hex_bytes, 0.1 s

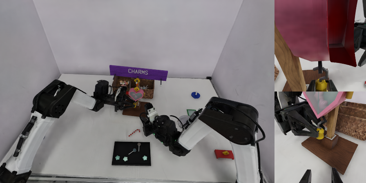R 47 619 495, -50 27 82, 86 0 51, 27. L -11 611 581, 99 10 -14, -14 6 -99, 17. Camera 691, 1 67 75, 100 -2 0

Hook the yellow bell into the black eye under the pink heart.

800800800800800800B6A8008008008087FB805F6D
